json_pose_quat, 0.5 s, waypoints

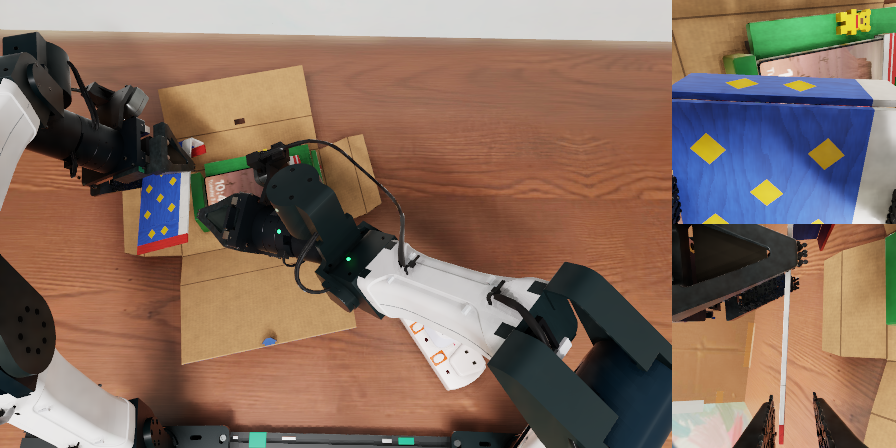R 291 172 183, 31 88 -35, 23 -43 -88, 21. L 367 259 162, 18 -45 -87, 5 -88 47, 92. Camera 43 1 750, 39 1 -92, 2 -100 -1
{"right": {"position": [0.291, 0.172, 0.183], "rotation": [0.535, -0.822, -0.012, -0.193], "gripper": 0.021}, "left": {"position": [0.367, 0.259, 0.162], "rotation": [0.237, 0.967, 0.044, 0.082], "gripper": 0.092}}

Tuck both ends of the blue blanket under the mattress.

{"right": {"position": [0.258, 0.175, 0.186], "rotation": [0.534, -0.826, 0.038, -0.177], "gripper": 0.022}, "left": {"position": [0.367, 0.260, 0.160], "rotation": [0.235, 0.968, 0.047, 0.079], "gripper": 0.077}}
